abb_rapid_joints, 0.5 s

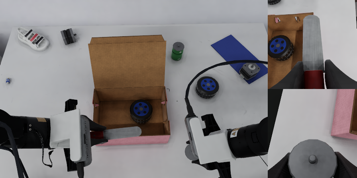R joints 22 65 -35 33 53 -101, 160 -135 124, 10 48 -87, 96 19 22, 38. L joints -19 61 -39 -52 54 90, 179 91 189, 20 -71 -67, -98 -14 -14, 21. Camera 5 1 706, 49 2 -87, 1 -100 -2
T_ROB_R: MoveAbsJ [22.1,64.5,-34.7,32.8,52.9,-100.7], vmax, fine, tool0;
T_ROB_R: g_MoveTo 38.5;
T_ROB_L: MoveAbsJ [-19.3,60.7,-39.4,-52.0,53.7,89.9], vmax, fine, tool0;
T_ROB_L: g_MoveTo 21.2;

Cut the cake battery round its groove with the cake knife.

T_ROB_R: MoveAbsJ [11.3,61.5,-28.6,61.3,55.8,-108.4], vmax, fine, tool0;
T_ROB_R: g_MoveTo 0.0;
T_ROB_L: MoveAbsJ [-19.0,68.1,-41.5,-60.1,62.5,97.8], vmax, fine, tool0;
T_ROB_L: g_MoveTo 0.0;
